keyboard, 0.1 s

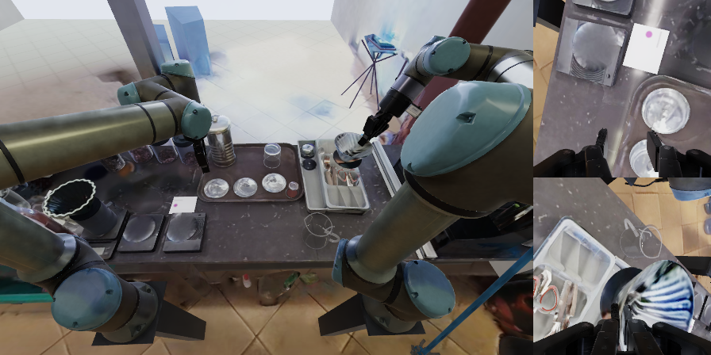R 330 492 553, -45 85 -28, -72 -53 -45, 6. L -206 563 504, 7 98 -21, -27 22 94, 43. Camera 772, 1 78 63, 100 -1 0

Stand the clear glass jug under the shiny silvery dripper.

R> x6 L> d30 f2 s6 i1
